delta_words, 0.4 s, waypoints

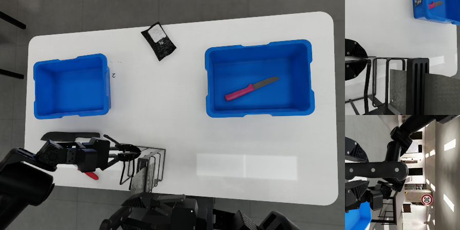R -163 379 -186, -100 1 9, 9 2 100, 32. L -229 591 -95, 69 72 -9, -11 -1 -99, 2. Camera 702, -18 98 4, 98 18 0

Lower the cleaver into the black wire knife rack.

R down 48 near 3 tipaway 0 close 32 L right 0 close 2
